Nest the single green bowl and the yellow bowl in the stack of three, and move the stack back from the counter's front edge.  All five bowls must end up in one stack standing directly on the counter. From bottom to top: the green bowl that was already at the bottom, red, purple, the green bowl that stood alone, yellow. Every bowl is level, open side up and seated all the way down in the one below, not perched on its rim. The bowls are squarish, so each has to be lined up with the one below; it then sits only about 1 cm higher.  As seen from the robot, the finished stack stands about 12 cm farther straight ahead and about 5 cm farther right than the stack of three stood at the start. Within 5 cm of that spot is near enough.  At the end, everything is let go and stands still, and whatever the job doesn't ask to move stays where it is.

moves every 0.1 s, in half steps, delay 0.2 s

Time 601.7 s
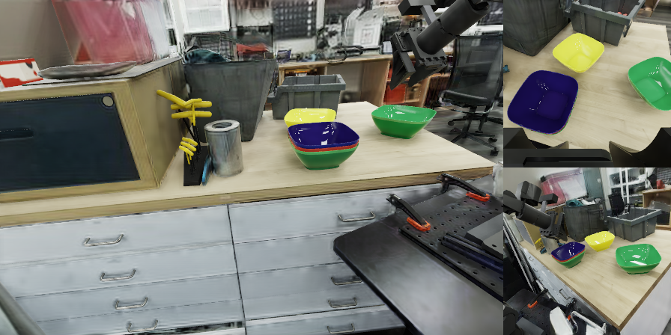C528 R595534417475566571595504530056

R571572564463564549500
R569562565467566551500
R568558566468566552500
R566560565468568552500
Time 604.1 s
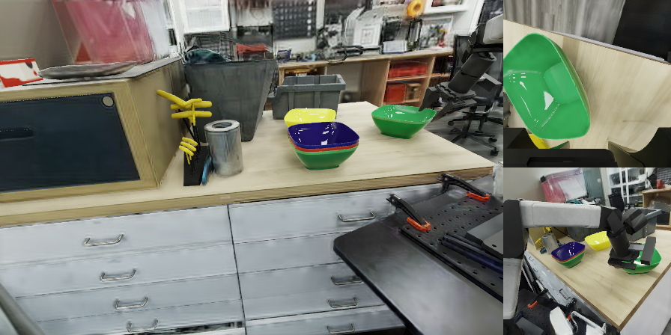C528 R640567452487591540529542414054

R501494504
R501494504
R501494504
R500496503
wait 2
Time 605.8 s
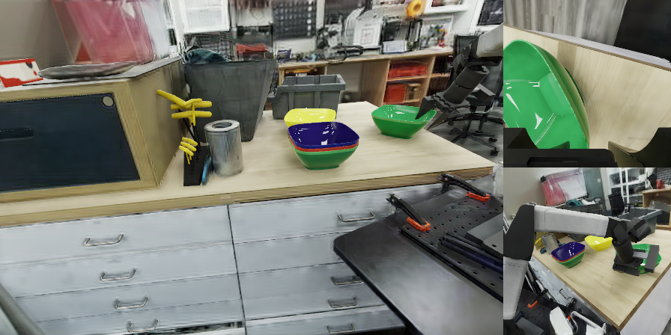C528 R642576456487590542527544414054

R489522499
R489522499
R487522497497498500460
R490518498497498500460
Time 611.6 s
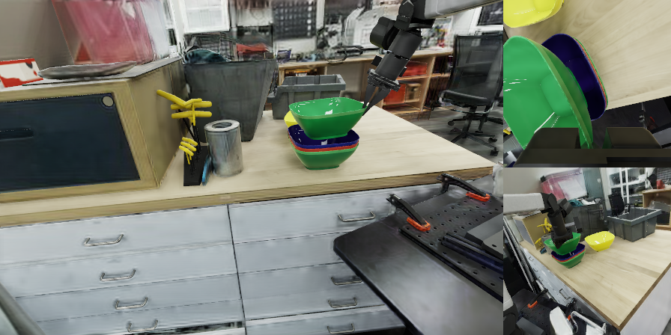C528 R570552414461591515582541461004

R482552528515506509497
R482524525515504509497
R485514520511504507497
R489510512507504505497
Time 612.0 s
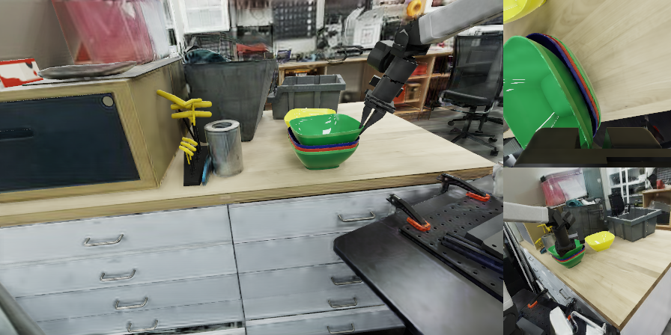C528 R569564415461590517581543460004

R491508505504504505497
R493510501
R493510498
R496508498500502503540
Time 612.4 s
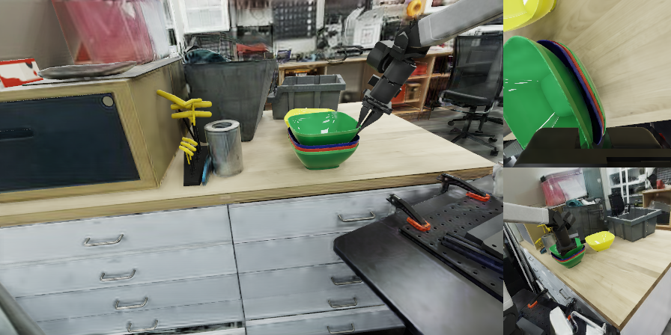C528 R568564417459589521580546461004

R496502501501500502540
R498500501501500502534
R500502497499500498513
R503506495
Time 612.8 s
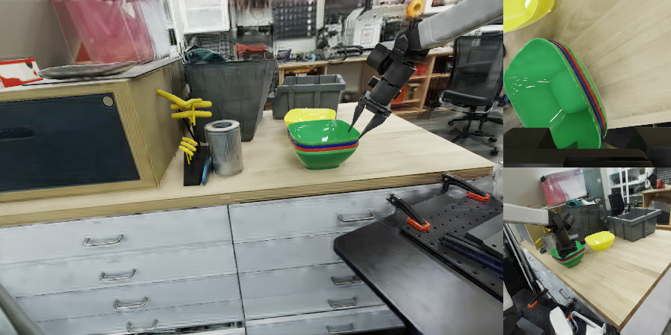C528 R567565417458588522579548461039

R504510492495500497500
R505510493495500497500
R505508493495500497500
R505508493495500497500
R505508493
R505508493
R505508496
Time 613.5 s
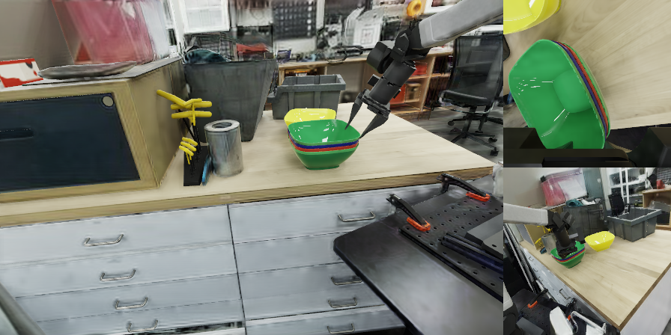C528 R567564417457587523579549462045

R503506497
R503506500
R501506502
R500504503
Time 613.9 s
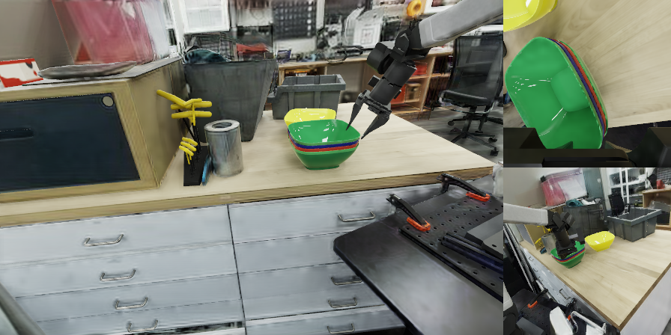C528 R567565416458588522579547461045

R500504503
R500504503
R500504503
R500504503
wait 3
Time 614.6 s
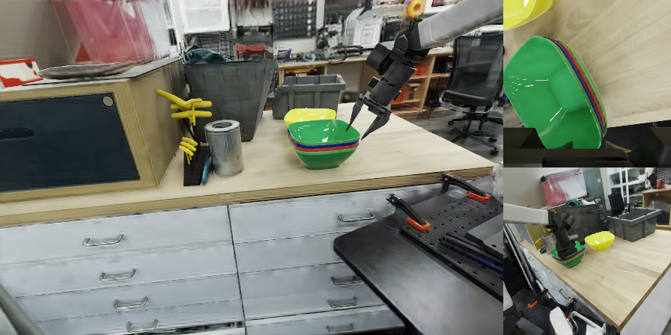C528 R568565416458588521579547461045

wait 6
R501476502
R501456502
R501436530501506502510
R503426557503512503510
R508444597501520504505
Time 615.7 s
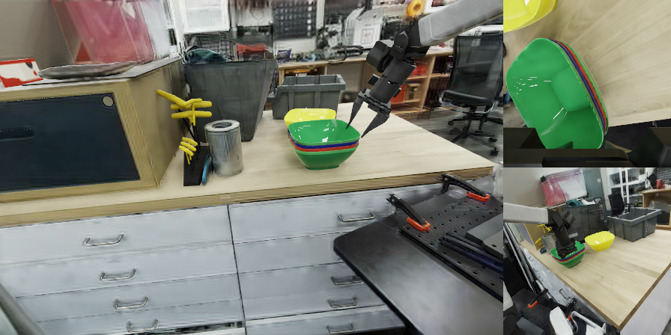C528 R567562417458588522579547461047

R514472621497528505500
R521496636494534505500
R522506637492536506500
R519520632495534507500
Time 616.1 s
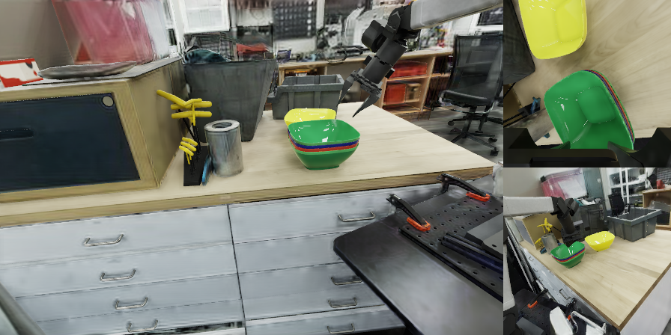C528 R565552435457585530575552459053

R517530631496534508500
R516550611495532507500
R518566594494528505500
R519562564494522505500
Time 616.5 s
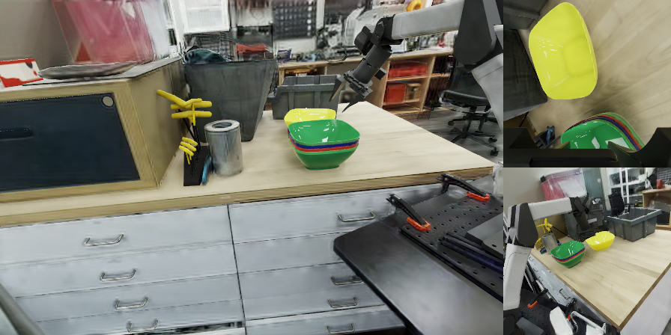C528 R565556458459583537566555449053

R516548551498518504500
R515518537501514504500
R511496532507510505500
R513486528508508504500
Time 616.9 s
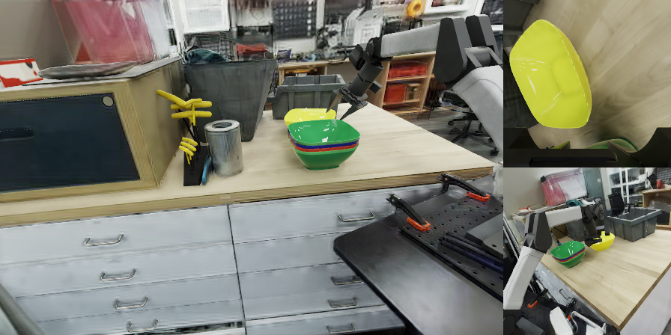C528 R566567466462585536561552441053

R512488524507508505500
R513488523505506503500
R514488520505506503500
R512492518505506503500
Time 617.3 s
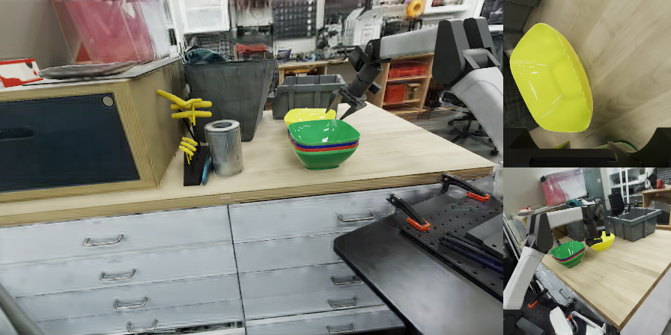C528 R566568467462585537560553440053

R509500511
R504502502
R498504494
R496506493
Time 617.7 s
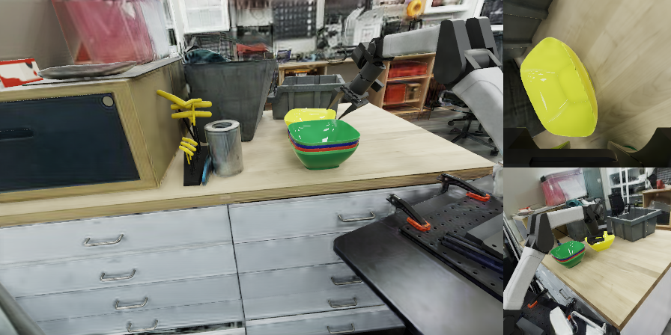C528 R568566471462583541558556440053

R498506491
R496502493
R498500494
R497494497
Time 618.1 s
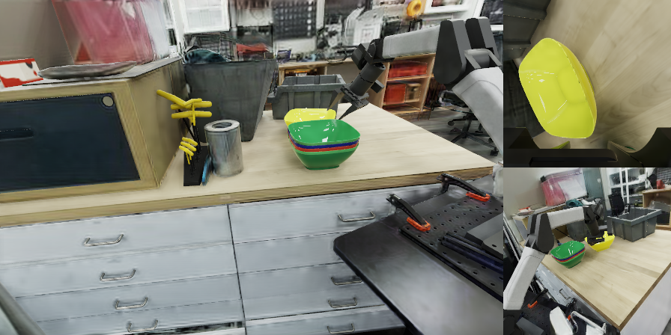C528 R568567470462583540557555440053

R496490498
R496490498
R497490500
R500490500
R494506505
R490522510
R486546517
R481568521
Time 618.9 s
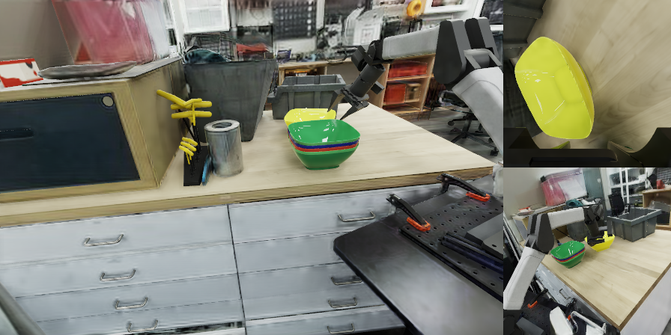C528 R568568470462584540557555439053

R481580518
R480588514496500498500
R485576504495500497500
R488556502495500497500
